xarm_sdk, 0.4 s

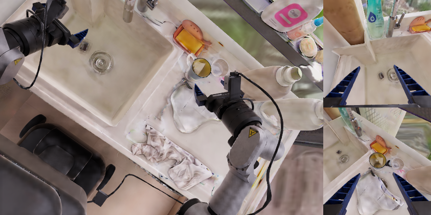R 545 -278 146, 46 48 -75, 72 -69 0, 98. L 443 224 80, 79 -9 -61, -12 -99 -1, 102. Camera 245 -72 848, 18 -16 -97, 58 -78 24
right.set_servo_cartesian([544.8, -278.0, 146.0, -179.9, -41.7, 46.1])
right.set_gripper_position(813)
left.set_servo_cartesian([443.1, 224.0, 79.5, -178.8, -52.6, -7.7])
left.set_gripper_position(850)

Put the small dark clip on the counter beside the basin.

right.set_servo_cartesian([544.8, -278.0, 146.0, -179.8, -41.7, 46.0])
right.set_gripper_position(818)
left.set_servo_cartesian([441.8, 216.1, 27.6, -179.8, -46.0, -3.7])
left.set_gripper_position(816)
